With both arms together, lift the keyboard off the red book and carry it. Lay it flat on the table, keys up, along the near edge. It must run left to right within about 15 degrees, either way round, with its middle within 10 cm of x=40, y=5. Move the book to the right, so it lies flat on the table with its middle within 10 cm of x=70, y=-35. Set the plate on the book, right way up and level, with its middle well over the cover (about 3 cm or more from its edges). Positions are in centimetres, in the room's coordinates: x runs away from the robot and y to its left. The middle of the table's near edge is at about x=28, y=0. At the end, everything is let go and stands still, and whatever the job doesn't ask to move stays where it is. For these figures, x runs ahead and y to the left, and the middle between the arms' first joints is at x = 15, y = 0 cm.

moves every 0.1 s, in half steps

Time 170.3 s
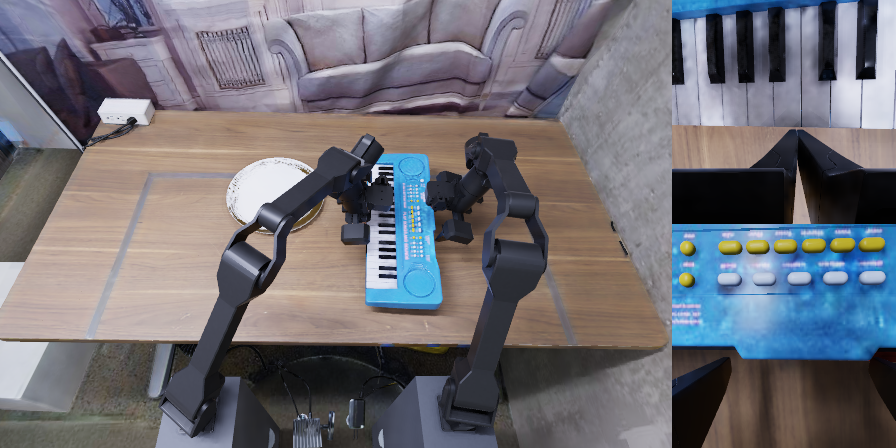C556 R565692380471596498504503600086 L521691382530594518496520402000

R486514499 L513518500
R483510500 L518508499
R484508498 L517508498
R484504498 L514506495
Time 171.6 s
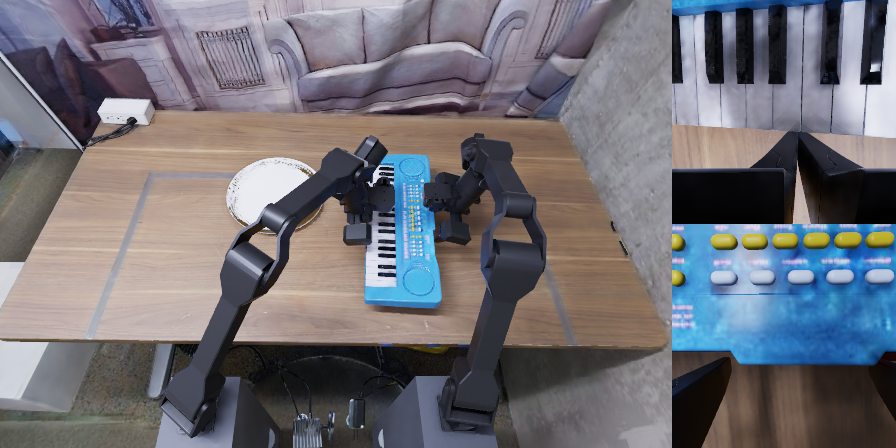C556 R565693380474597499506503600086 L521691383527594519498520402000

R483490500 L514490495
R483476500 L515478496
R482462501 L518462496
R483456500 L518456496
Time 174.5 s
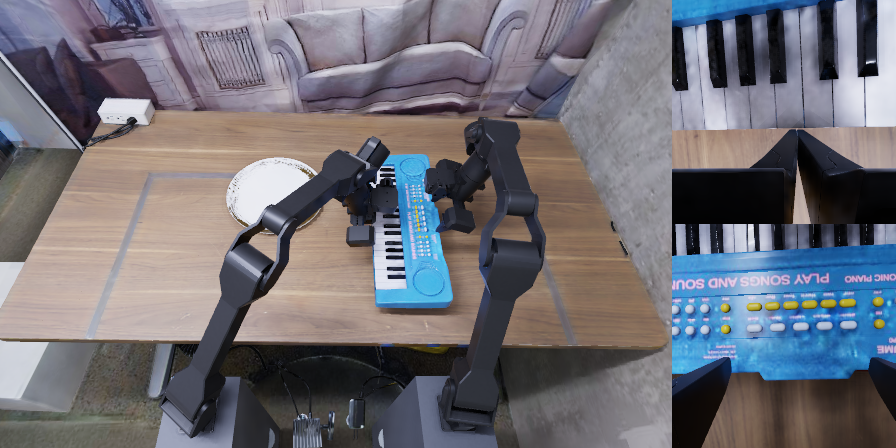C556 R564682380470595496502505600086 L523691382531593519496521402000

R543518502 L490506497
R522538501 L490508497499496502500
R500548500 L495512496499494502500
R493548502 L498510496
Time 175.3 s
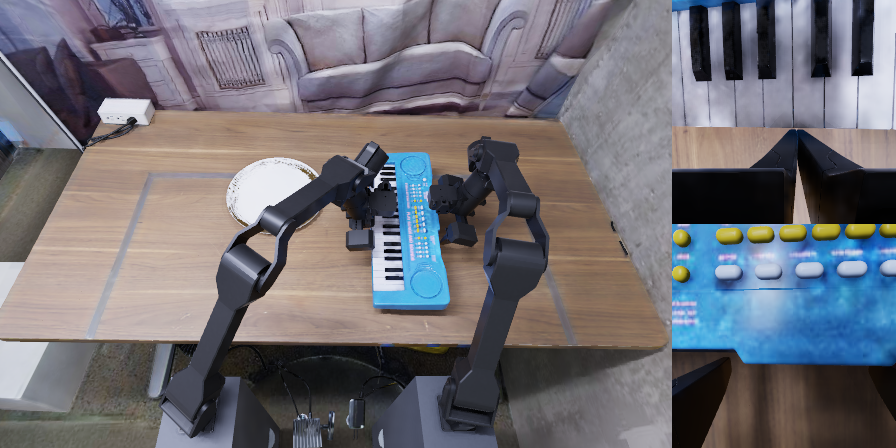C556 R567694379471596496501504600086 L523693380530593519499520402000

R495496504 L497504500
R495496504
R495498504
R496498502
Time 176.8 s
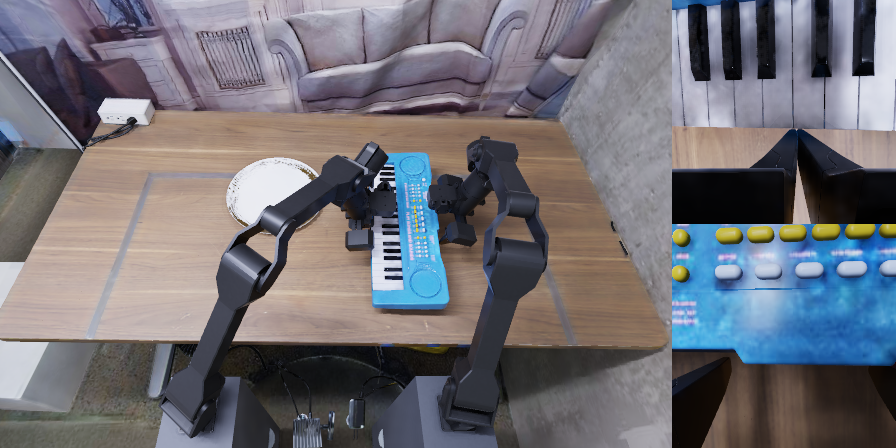C556 R567694379471596496501504600086 L522693381529594519499520402000

hold
hold
R487500500 L517498500
R484500501 L517502500
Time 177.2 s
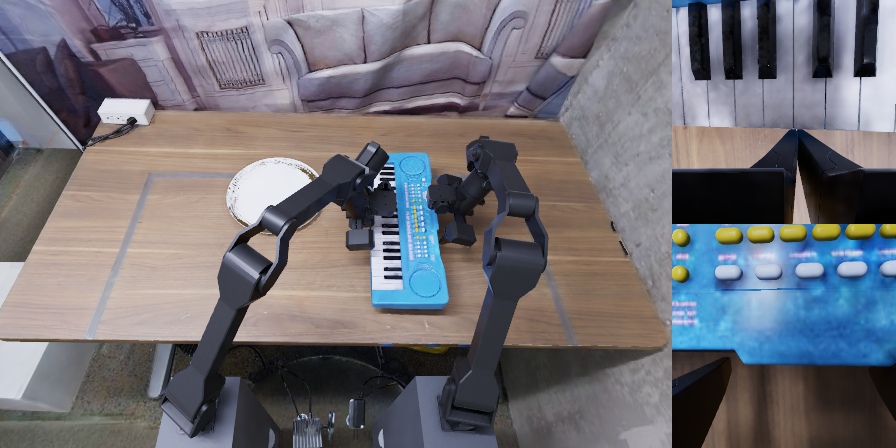C556 R567694379472596496502504600086 L522693381528594519500520402000

R488498499 L513500500
R487500498 L515500496
R489498502 L512500497
R487500500 L514500498
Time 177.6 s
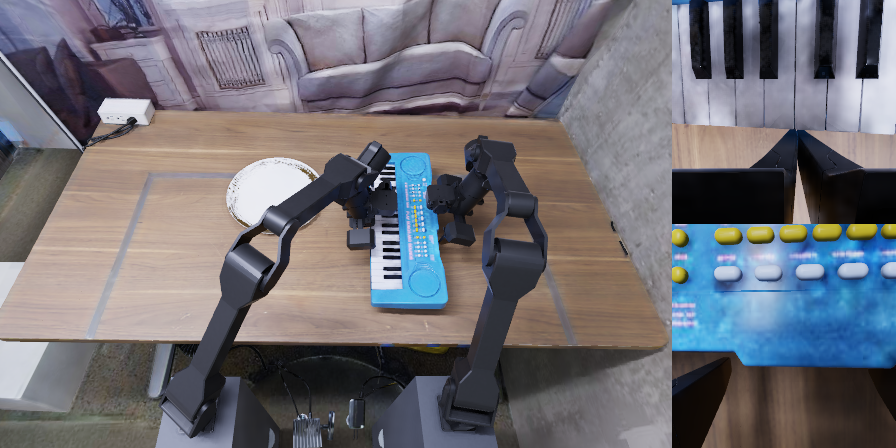C556 R567694379474596497502504600086 L522693381527594520501520402000

R487500500 L515500496
R487498500 L515498496
R487498500 L512500497
R489498502 L514500495
R487498500 L514500495
R487500500 L515502494
R487500500 L514500495
R487498500 L514498495
R487498500 L514500495
R487498500 L514500495
R487500500 L514500495
R489498502 L514500495
R487498500 L514500495
R487500500 L514500495
R487498500 L511500496
R487498500 L514500495
R487500500 L515502494
R487500500 L515500494
R487498500 L514500495
R487498500 L514502495
R486500499 L515500496
R487492500 L514492495
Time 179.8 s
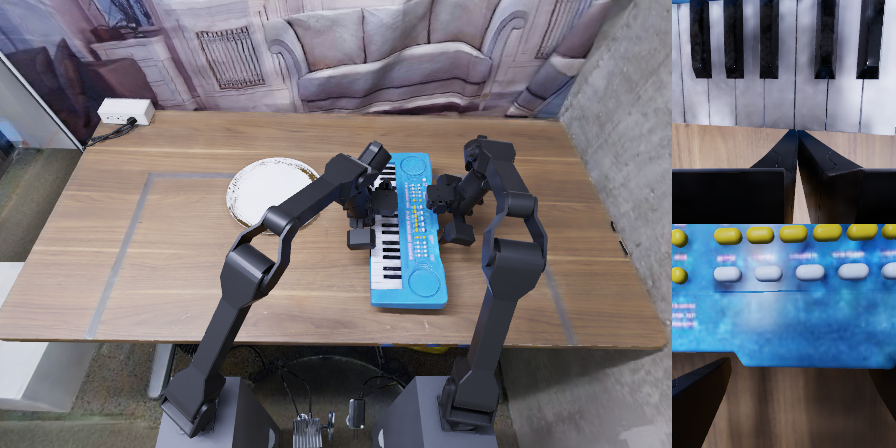C556 R567694379474597497503504600086 L522693381526594520501520402000

R487486500 L514484495
R487472500 L515474496
R487462500 L516462495
R486458502 L519452494
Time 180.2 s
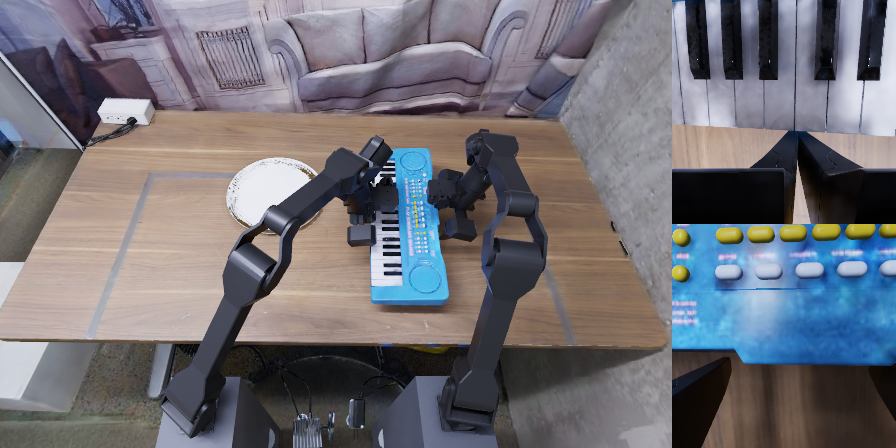C556 R566689380474597497502504600086 L522689382525595519501520402000

R487458500 L518452493
R486474499 L518468493
R486488499 L518486493
R486498499 L518494493
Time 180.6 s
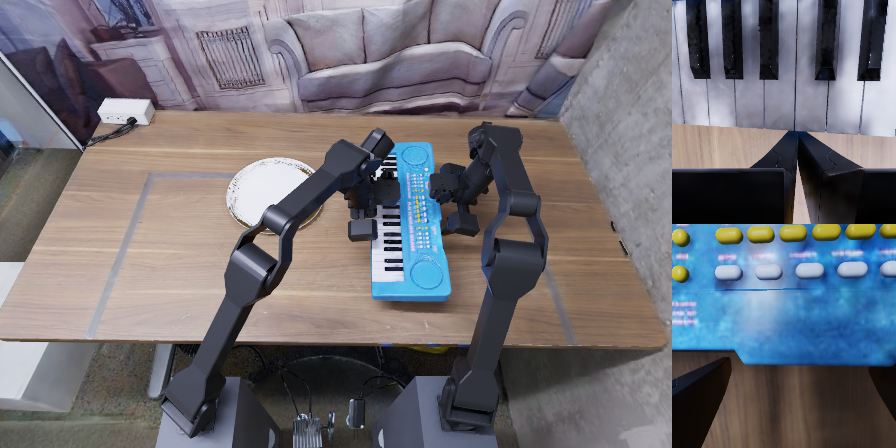C556 R566685380474597497503504600086 L522685382525595520501520402000

R486496499 L519494492
R486498499 L519492492
R487498500 L520490493
R486498499 L518490493
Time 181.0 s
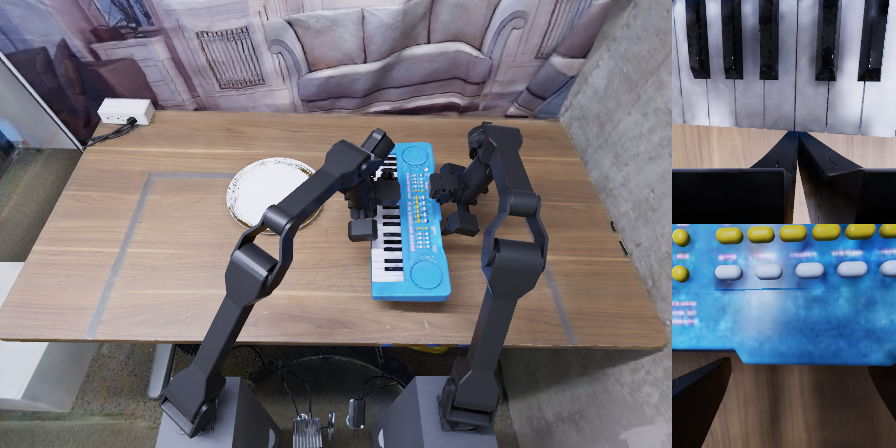C556 R566685380475597497503504600086 L522686382524595520501520402000

R486496499 L518490493
R487498500 L518492493
R486496502 L519490492501504496500
R486494499 L519490492
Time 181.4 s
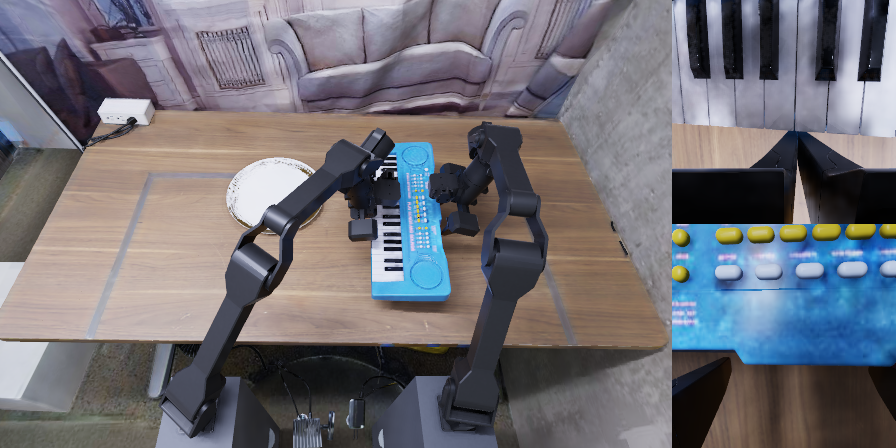C556 R566685380475597497503504600086 L522686382524595520501520402000

R486496499 L519490492501504496500
R487496500 L519492492501504496500
R486498499 L518492493499504494500
R487496500 L518490493499504494500
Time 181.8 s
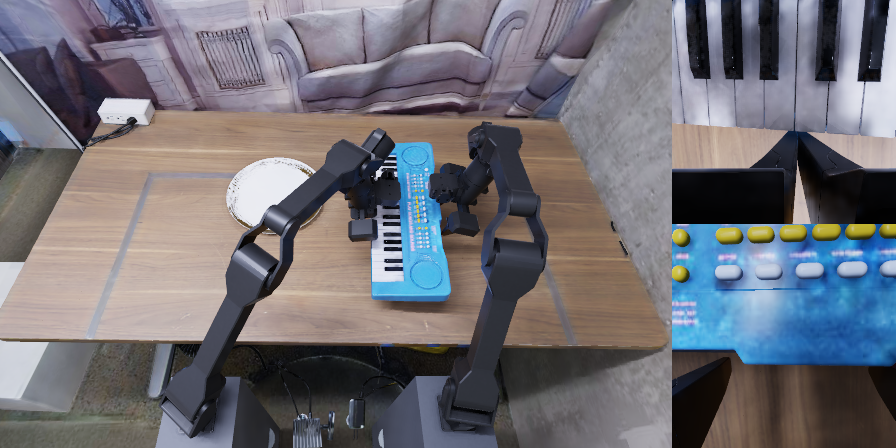C556 R566685380475597497503504600086 L522686382524595519501520402000

R480496490501502506500 L512490491500510493500
R472496481501506508500 L507490488500518490500
R466498475501510508500 L504490485498522489500
R465496476501510508500 L502490487497522488500
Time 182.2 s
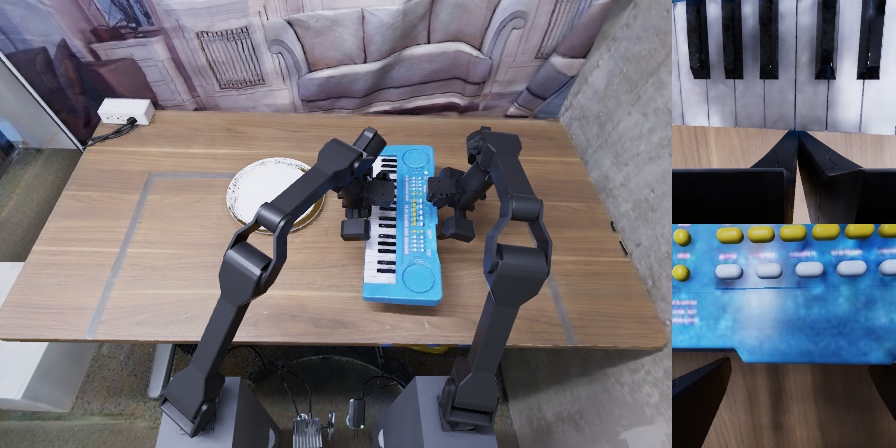C556 R564685376473596499509504599086 L520686382529594516494518402000

R470496480501508508500 L505490486497518490500
R470494480501508508500 L507490488498516493500
R468496479501510506500 L506490485499518494500
R467496478501512506500 L504490485498520493500
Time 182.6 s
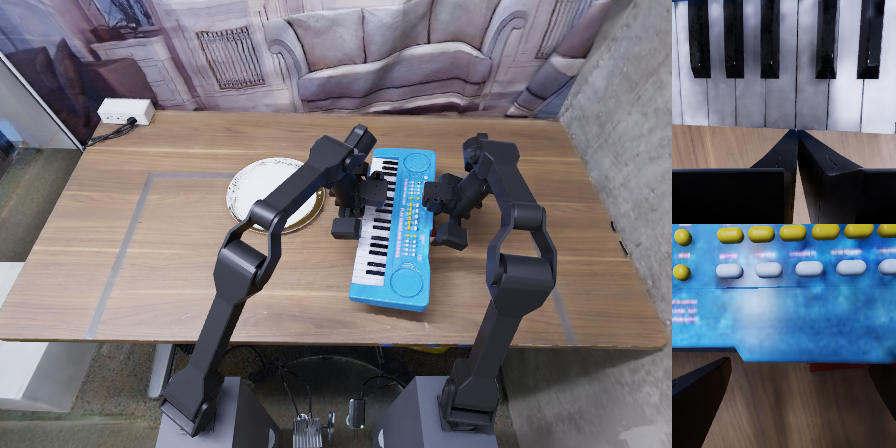C556 R560685372471596501518504598086 L517685381532594511486516402000

R466496475501512506500 L506490485498520493500
R472496481501510506500 L507488488499516494500
R470496483502508504500 L508490486499516494500
R469494482504510505500 L508494483496520495500
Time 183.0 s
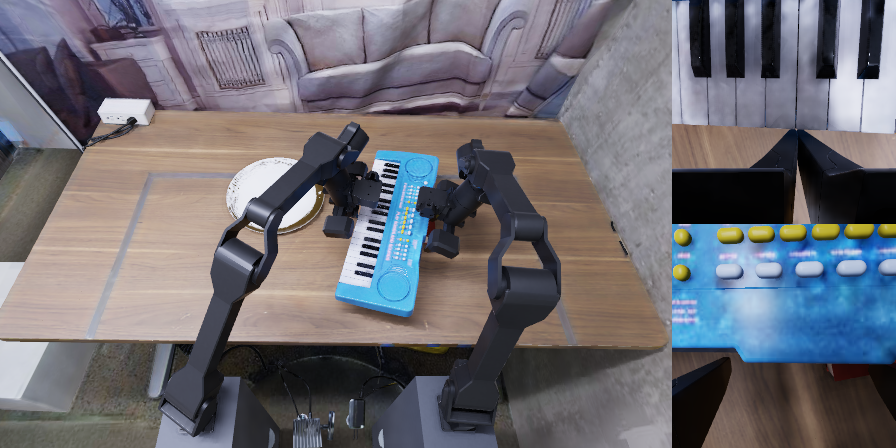C556 R557685368472596504527504596086 L514685380533594507477515404000

R467496478504512505500 L505494484496520495500
R468494479501512506500 L508490483498520496500
R472494484502510504500 L509492482498516496500
R472494484502510504500 L508492483499518494500
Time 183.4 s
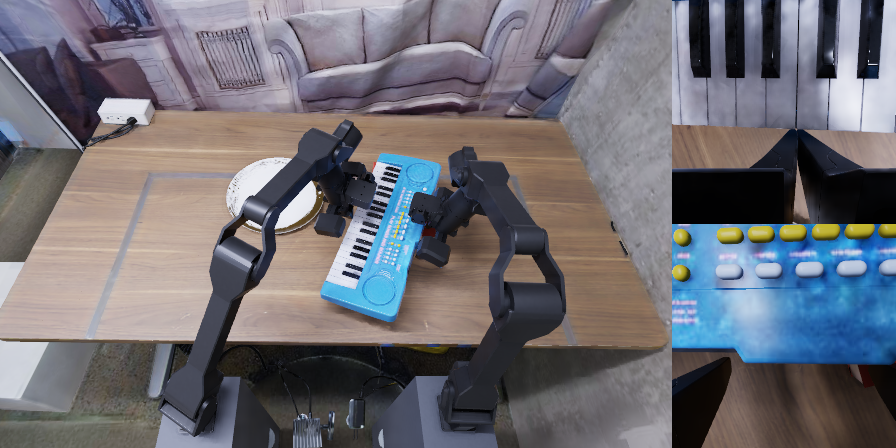C556 R553685363472596506536504593086 L512685379533594502468514406000

R470494483504510505500 L509494482499518494500
R469494482504512505500 L507492480499520494500
R469494482502512504500 L507492480499520494500
R471492486502510504500 L509492482499518494500
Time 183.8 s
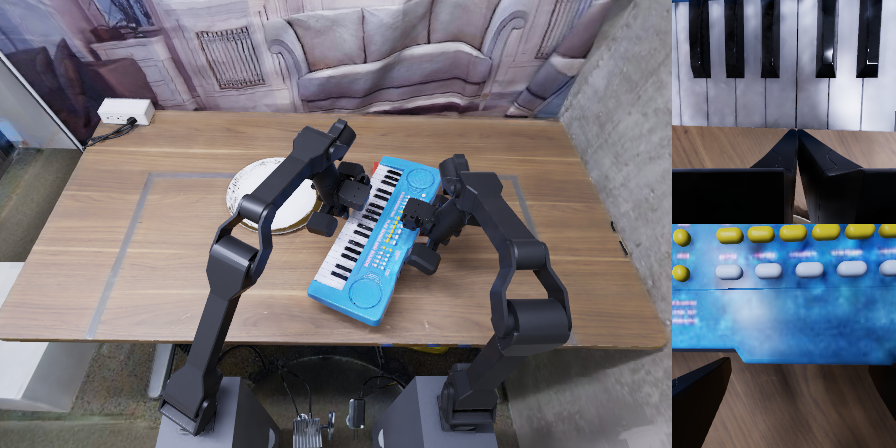C556 R549685358473596509544504590086 L509685379534594499459514410000

R471494486502510504500 L510494480498516496500
R471494486505512504500 L507492480499518494500
R471492486505512504500 L507494480499518494500
R469490484505512504500 L507494480499518494500
